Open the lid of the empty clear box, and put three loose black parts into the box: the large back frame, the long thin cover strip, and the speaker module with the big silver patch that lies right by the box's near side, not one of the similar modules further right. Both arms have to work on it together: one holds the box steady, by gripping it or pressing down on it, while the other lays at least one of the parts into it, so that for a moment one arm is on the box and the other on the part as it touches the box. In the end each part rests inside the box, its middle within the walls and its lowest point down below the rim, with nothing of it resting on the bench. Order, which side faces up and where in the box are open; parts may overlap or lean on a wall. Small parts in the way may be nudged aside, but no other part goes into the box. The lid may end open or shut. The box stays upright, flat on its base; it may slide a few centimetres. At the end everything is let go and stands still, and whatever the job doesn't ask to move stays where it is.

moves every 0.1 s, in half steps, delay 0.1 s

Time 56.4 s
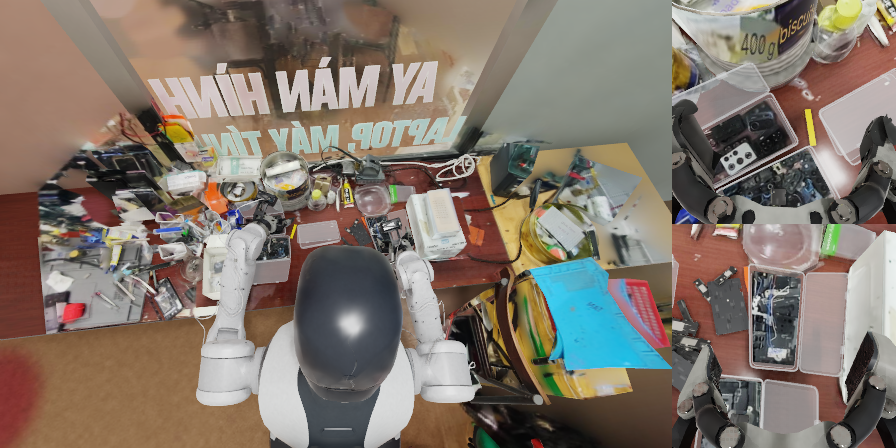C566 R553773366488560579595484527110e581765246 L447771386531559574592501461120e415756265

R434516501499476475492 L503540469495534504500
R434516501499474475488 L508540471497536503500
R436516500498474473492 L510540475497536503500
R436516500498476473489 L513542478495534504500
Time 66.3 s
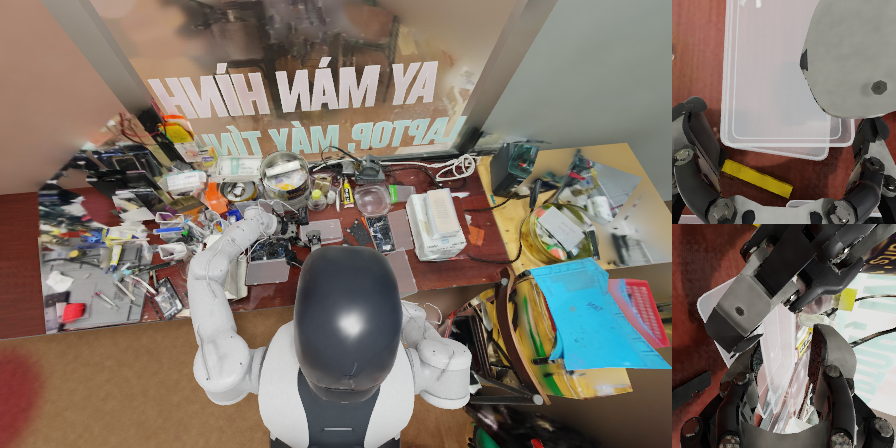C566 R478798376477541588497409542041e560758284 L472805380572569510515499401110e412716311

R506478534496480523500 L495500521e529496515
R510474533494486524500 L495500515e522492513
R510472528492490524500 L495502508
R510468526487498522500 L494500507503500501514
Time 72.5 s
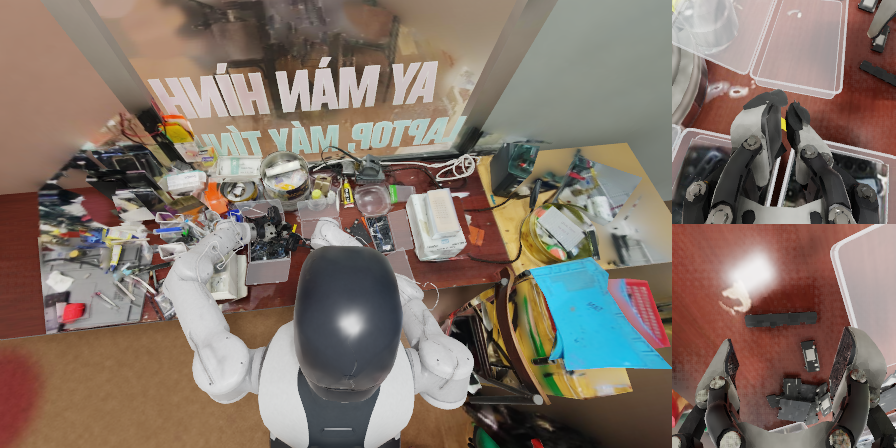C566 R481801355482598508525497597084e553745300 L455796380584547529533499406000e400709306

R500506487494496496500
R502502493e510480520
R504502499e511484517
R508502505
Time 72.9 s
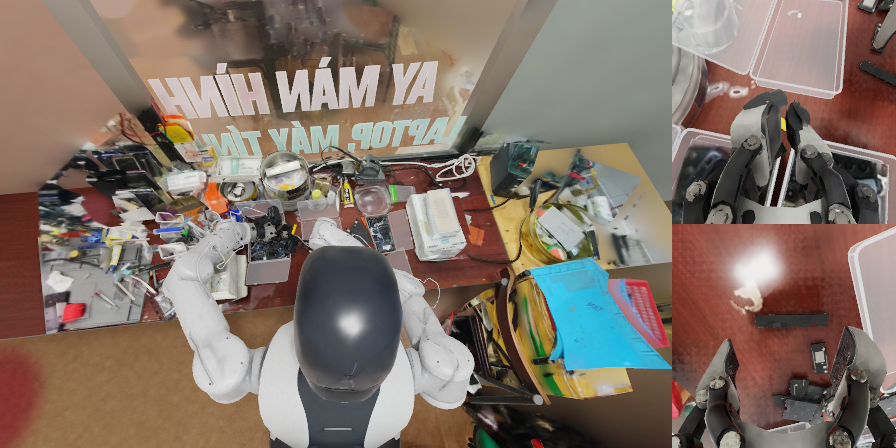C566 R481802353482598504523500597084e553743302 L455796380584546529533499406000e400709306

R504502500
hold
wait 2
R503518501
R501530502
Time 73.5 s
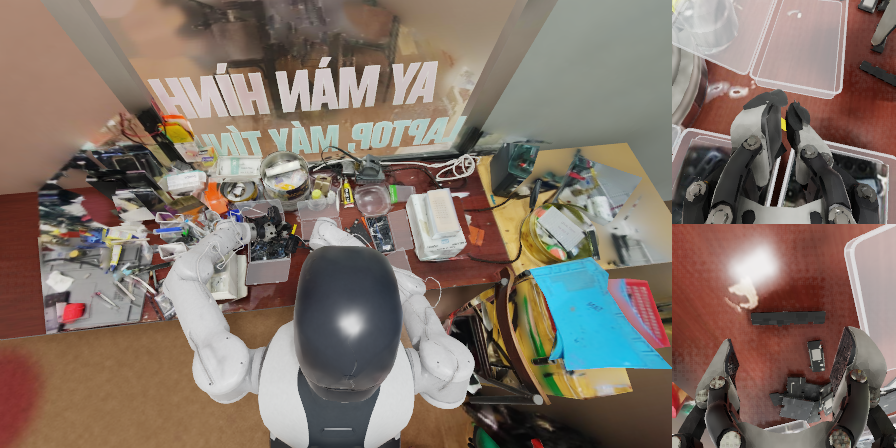C566 R481802354483598505523499597084e554742303 L455796380584546529533499406000e400709306

R502534499497502499500
R499526496e504486511
R499520498e508482516
R508516505
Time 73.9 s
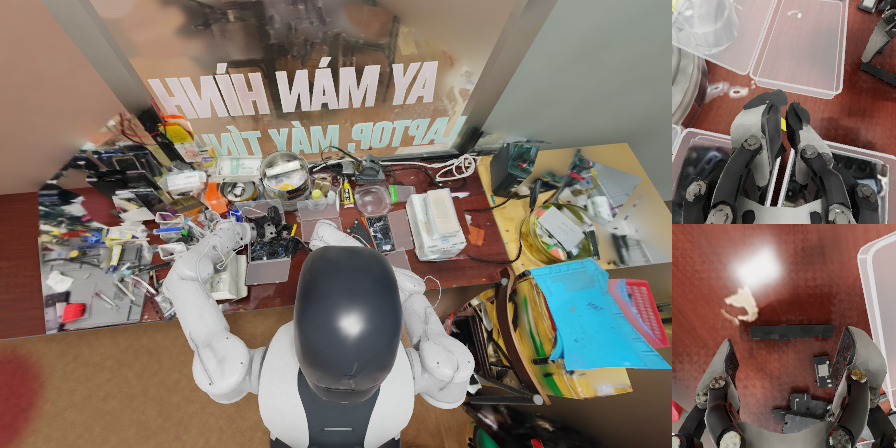C566 R481808353483598504524501597084e554741304 L455796380584546529533499406000e400709306

R506514504
R503514501
R500516500e501488508
R499514498e500486511
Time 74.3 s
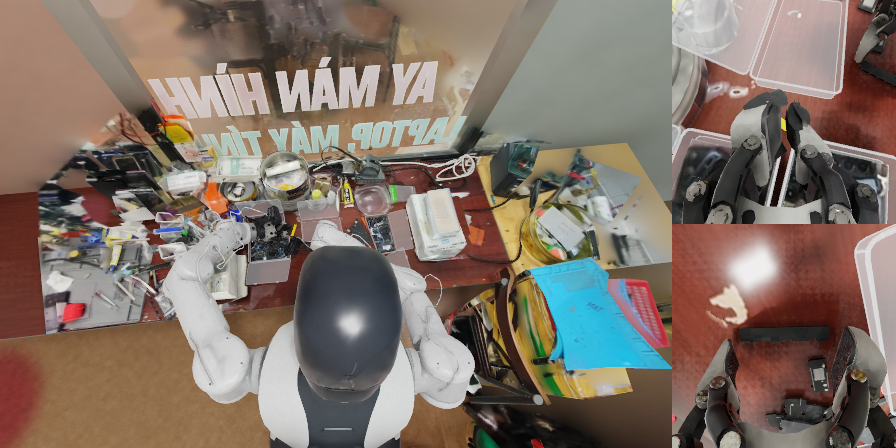C566 R481811353483598504524500597084e554740305 L455796380584546529533499406000e400709306

R506506504
R507506502
R507506502
R507506502
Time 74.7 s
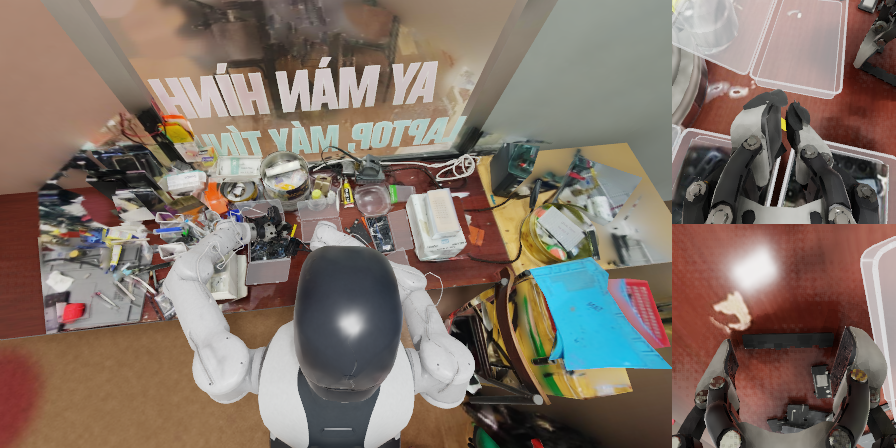C566 R481811354483598504523500597085e555738306 L455796380584546529533499406000e400709306

R506506500
R506506500
R506506500
R506506500
R506506500
R506506500
R506506500
R506506500
R506506500
R506504500
R506502500
R506502500499500498486
R506502500499500498486
R506502500499500498491
R506504500
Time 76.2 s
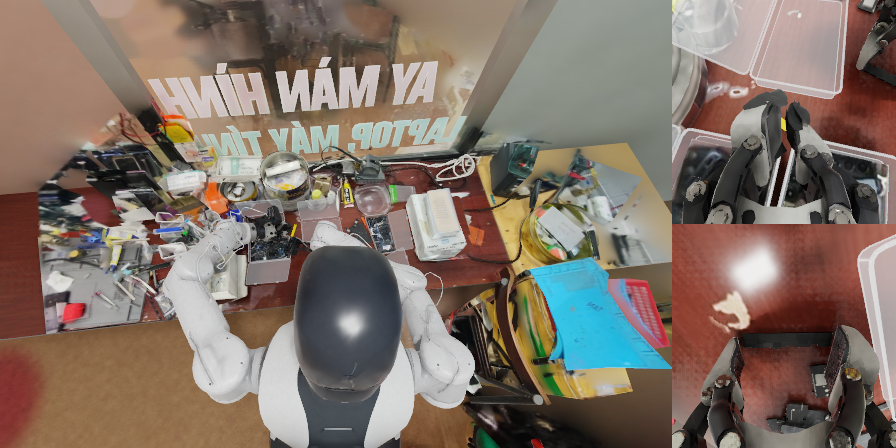C566 R481811354482598504523500597074e555738306 L455796380584546529533499406000e400709306

R506506500
R506506500
R506506498
R506504498499500496489
R506504498499500496488
R506500498499500498491e509484512
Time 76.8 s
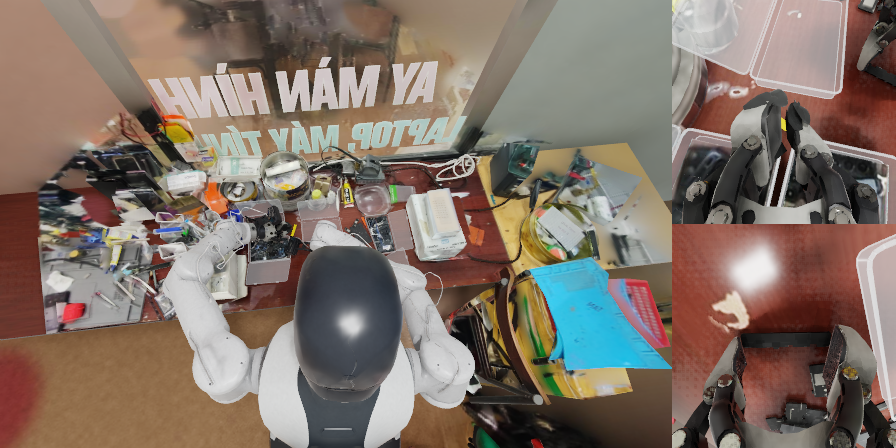C566 R481810354483598504523500597070e555737307 L455796380584546529533499406000e400709306

R506494498499500498492e512482515
R507458502501500497492
R501422502
R495440504
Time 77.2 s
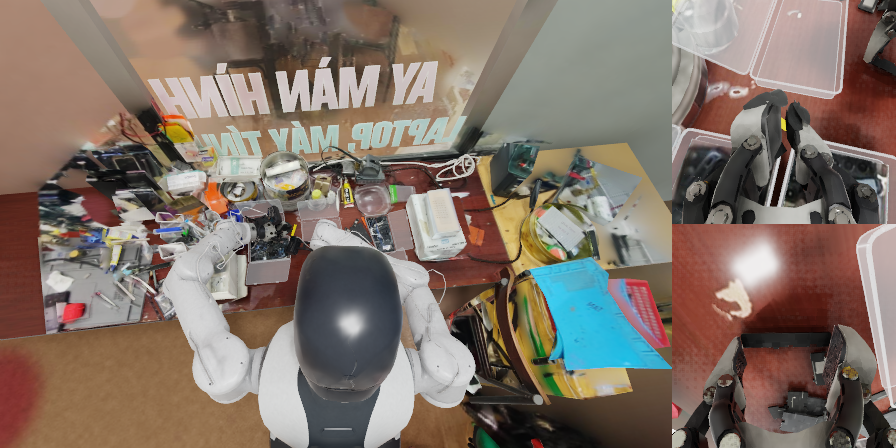C566 R482806353485599503524500597070e556735308 L455796380584546529533499406000e400709306

R497478503e505486509
Re504492505
R499496503
R496496501
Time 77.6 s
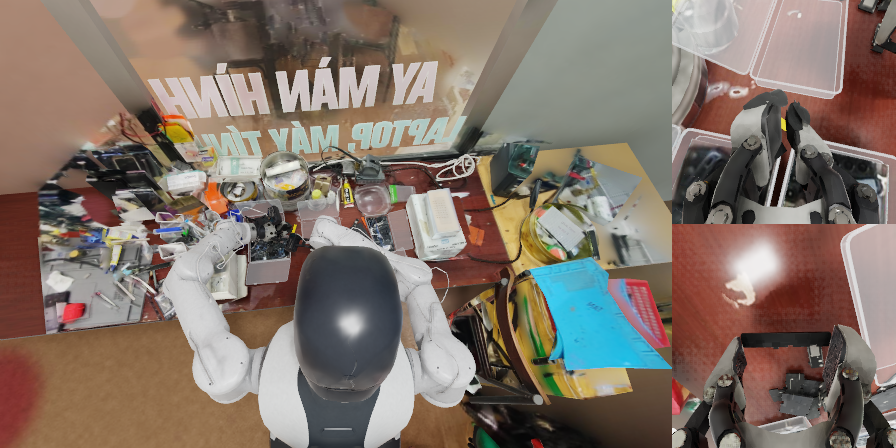C566 R482801354484599504524500597070e558733310 L455796380584546529533499406000e400709306

R496498500
R496498500
R497498499
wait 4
R504500518503514501490
R506500534503528503490
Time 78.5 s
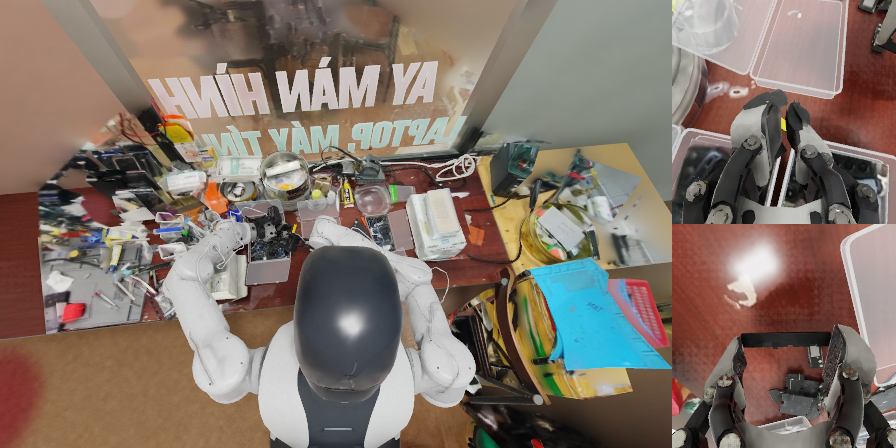C566 R482801355484598505528499596070e558732310 L455796380584546529533499406000e400709306

R510502539504534505490
R510502537504534505490e505488507
R510504537503534503490e503486507
R514502544504534500490
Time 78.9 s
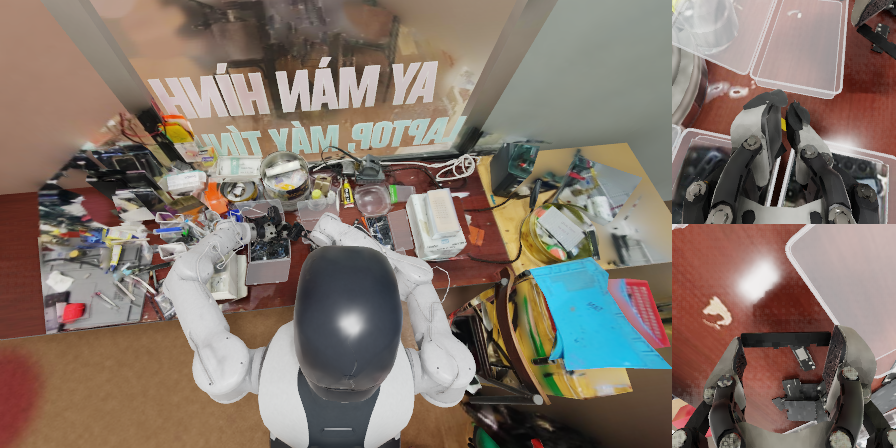C566 R483801362482598512548499587070e558732311 L455796380584546529533499406000e400709306

R510500539503534503490
R507500536504534505490
R507502536504532505490
R506504534504532505490
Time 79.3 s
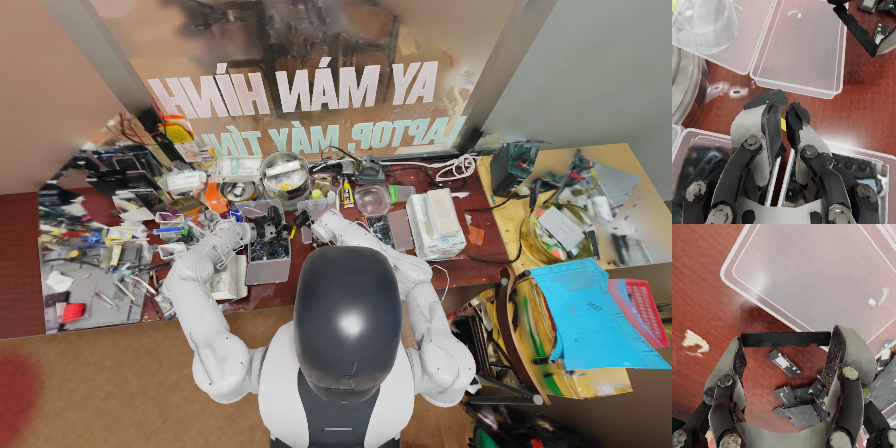C566 R486800372484597520571497570070e557731311 L455796380584546529533499406000e401709307

R507502536503534503490 L529502504
R506504534501532504490e484492504 L560504505
R503502520501520504490 L554500501
R507500523503520501490 L554500501
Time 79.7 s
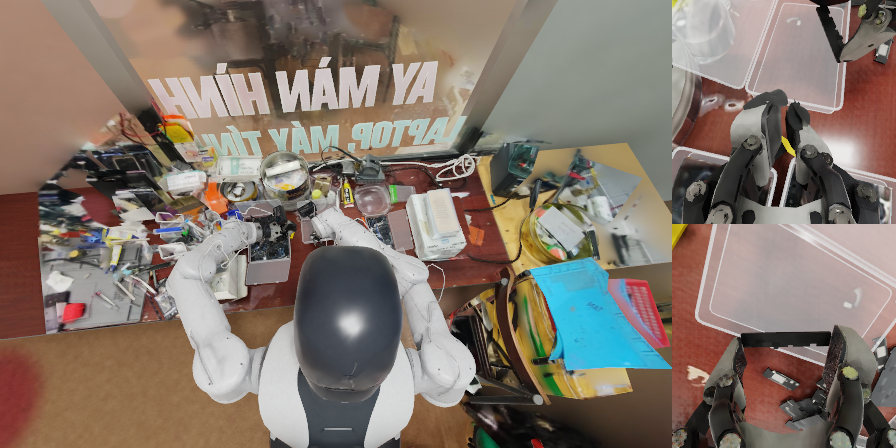C566 R487801378486596525584498555070e554730311 L462797381583547529533500406000e402709308

R506502528503524503490 L556504507
R504500522503518503490 L556500502
R504504522503520501490 L532510501
R503510526503526501490 L519520499
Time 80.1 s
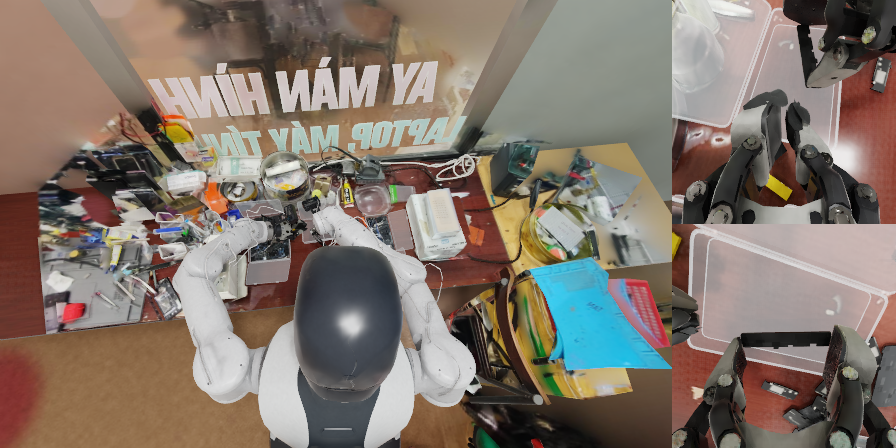C566 R488801383488595529591499541070e552730311 L471797382584546529533500406000e406710310

R502520516501516502490 L510516498
R501526504 L504508499
R501528497
R499524496498502501490 L500504500
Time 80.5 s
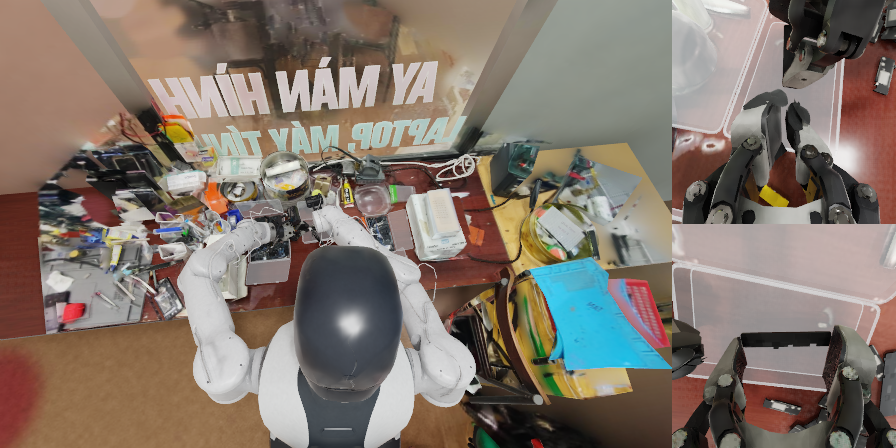C566 R489805386490594531594499533070e547730310 L473799382584546529533500406000e408712310

R497520497 L500504500
R499514496 L501504497
R499514496 L501506497
R499516496 L501506497
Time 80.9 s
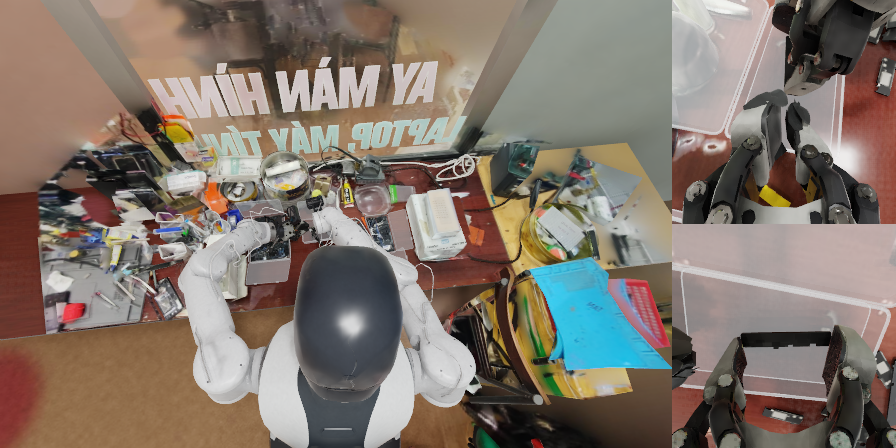C566 R489807386490594531595499532070e546730310 L473799382584546530533500406000e408713310

R498518494 L499508498
R498512494 L499508496
R499506496 L499506496
R497504497 L499506496
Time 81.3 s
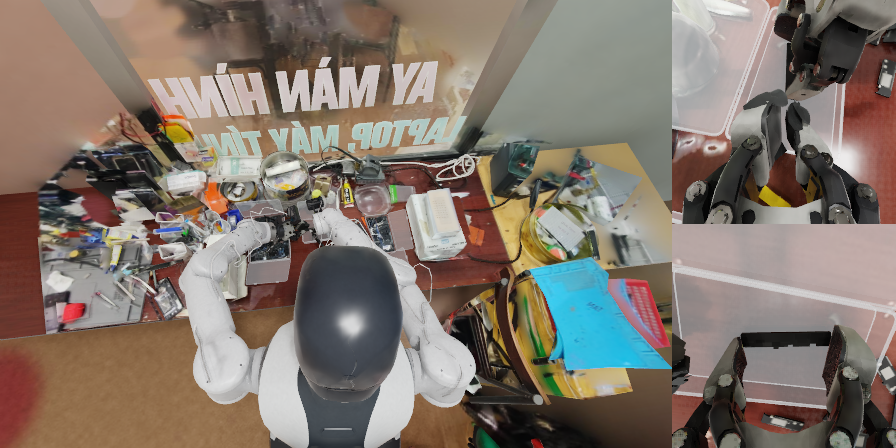C566 R489809386490594531595499532070e545731309 L473799383584546530533500406000e408713310

R497504497 L499506496
R497502497 L499506496
L499506496
L499506496
L499506496
L499506496
L499506496
L499506496
L499506496
L499506496
L499506496
R500500500500500500514 L499506496
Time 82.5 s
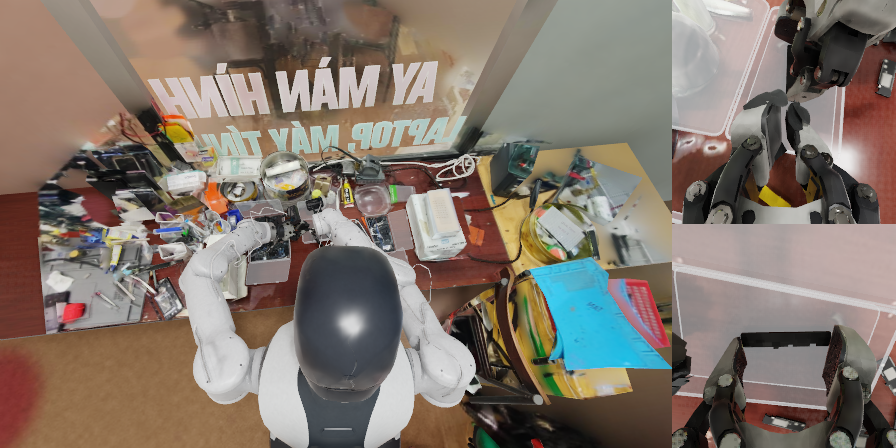C566 R488810386490595531595499532070e545731309 L473799383584546530533500406000e408713310

R500500500500500500514 L499506496
R502470499500498500511 L499506496
R505442496 L499506496
R517450489502484499495 L499506496
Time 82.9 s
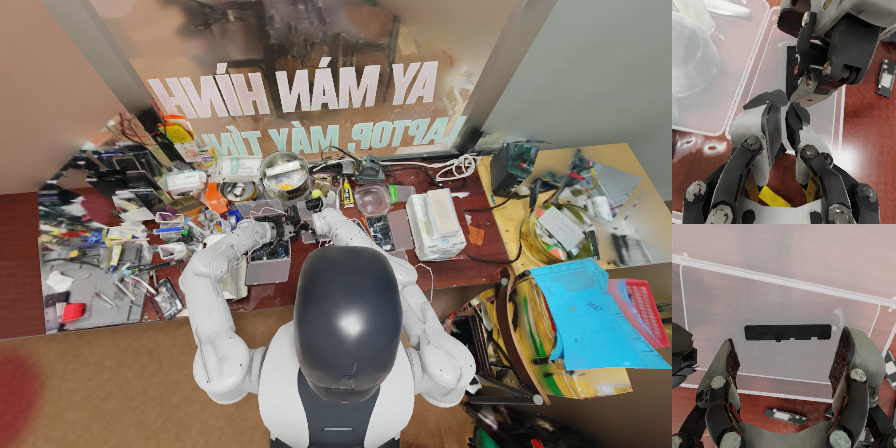C566 R488806385490595530595500532082e547731309 L473799383584546530533500406000e408713310

R528474477501472497495 L499506496
R539494466500468496490 L499506496
R539500462499464496493 L499506496
R538502460499464496490 L499506496
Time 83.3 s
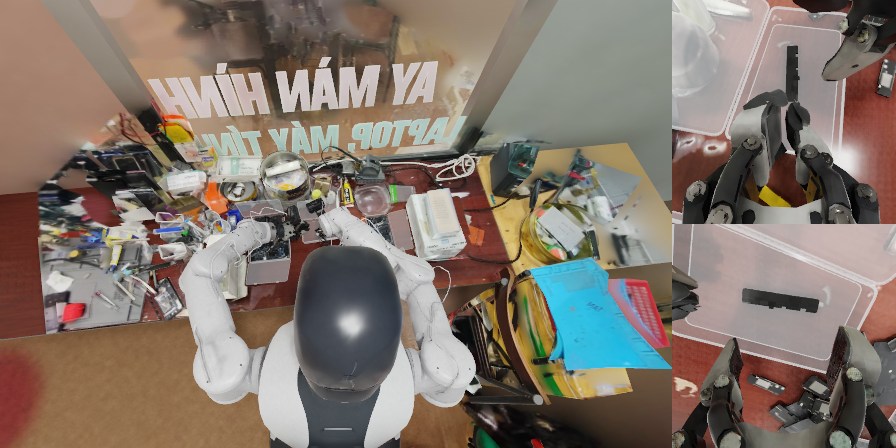C566 R494801379484595527584499554073e562732311 L473799383584546530533500406000e408713310

R539502462499466496494 L499506496
R530502461499464496490 L499506496
R527502464499464496493 L499506496
R520502467497464497490 L499506496
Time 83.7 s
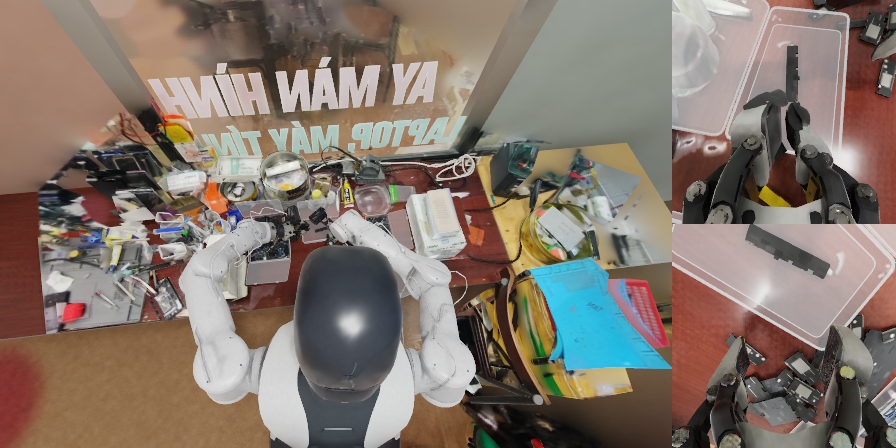C566 R499801371479595521567498574061e573732309 L473799383584546530533500406000e408713310

R517502470499466496493 L499506496
R508500476499466496490 L499506496
R502500478499464496493 L499506496
R496498482499464496490 L499506496
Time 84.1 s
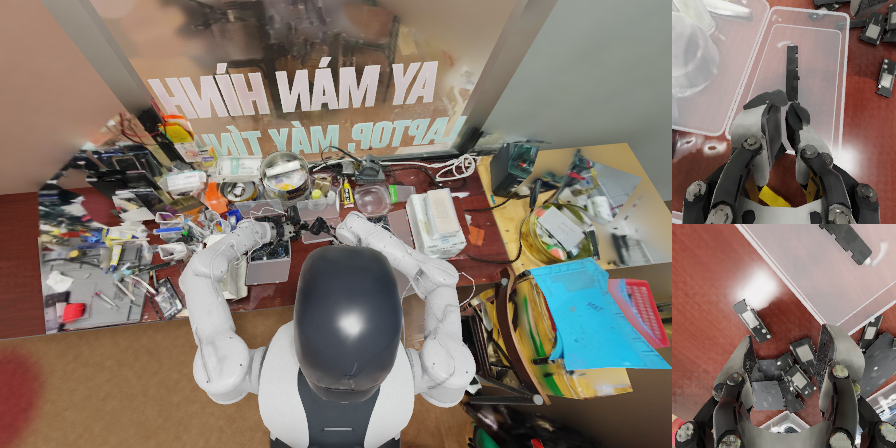C566 R501802366476596514548499588051e577731309 L473799383584546530533500406000e408713310

R492498484499466496494 L499506496
R487498488501468497491 L499506496
R486498490501472497493e490480514 L499506496
R489498493499480498500e490478514 L499506496
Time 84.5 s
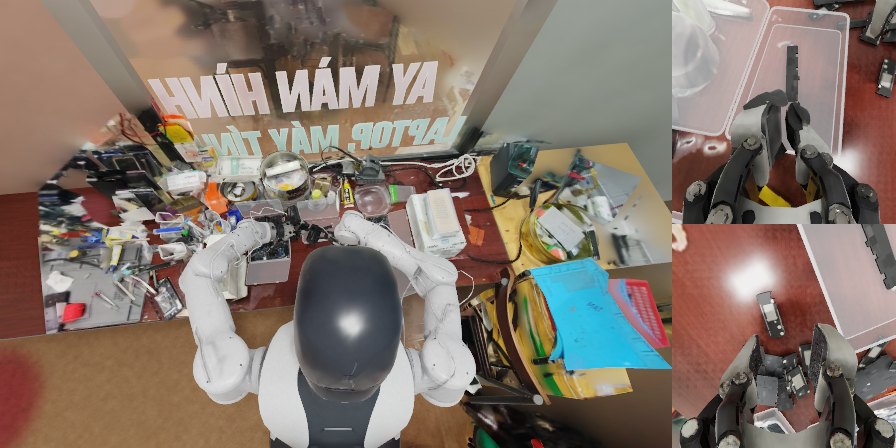C566 R498802361475597507522499597038e575729311 L473799383584546530533500406000e408713310

R496498500501488497500 L499506496
R495500498501488497494 L499506496
R492500495500484500494 L499506496
R490498495500482500500 L499506496
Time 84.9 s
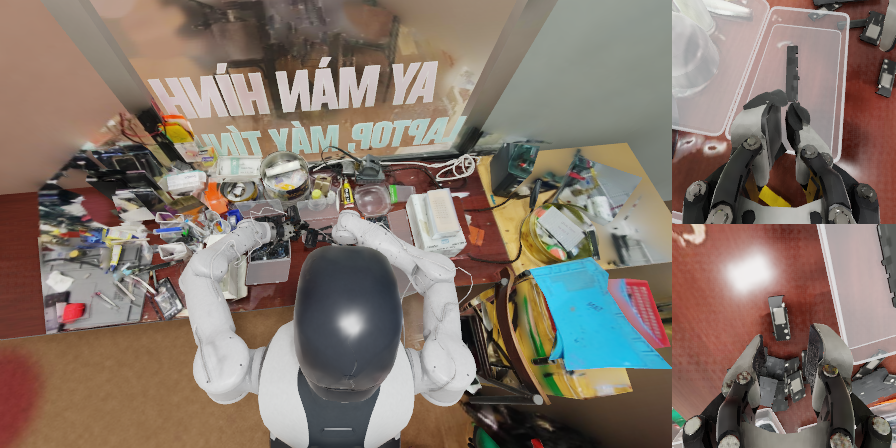C566 R496802360475597503512500599033e574727312 L473799383584546530533500406000e408713310

R492498496499484498500 L499506496
R493498498502490499500 L499506496
L499506496
L499506496
